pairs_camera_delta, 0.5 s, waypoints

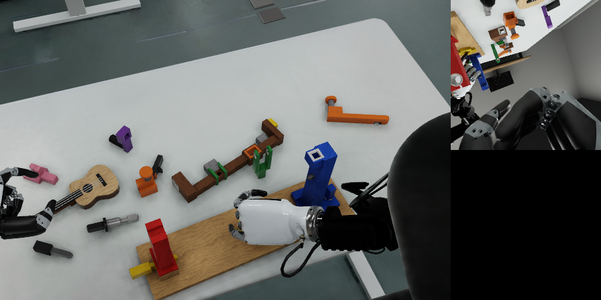R 62 131 906, -6 29 96, -99 13 -10, 88, tips -47 102 183, -42 204 190, -52 124 145, -72 130 134, -91 136 124. L -287 63 760, 72 -43 55, -59 -79 16, 46, tips 51 105 186, 54 186 196, 55 125 144, 76 130 135, 96 133 126. Camera 858, 0 -58 -82

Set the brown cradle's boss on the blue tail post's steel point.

R: position x=+33 y=-80 z=-95 rotation rx=-20.8 ry=-4.3 rz=+25.8 grip=+4 thumb thumb_x=+0 thumb_y=+1 thumb_z=+0 index index_x=+0 index_y=+0 index_z=+0 | L: position x=+78 y=-24 z=+59 rotation rx=-2.6 ry=-11.7 rz=+29.9 grip=+6 thumb thumb_x=+0 thumb_y=+0 thumb_z=+0 index index_x=+0 index_y=-1 index_z=+0
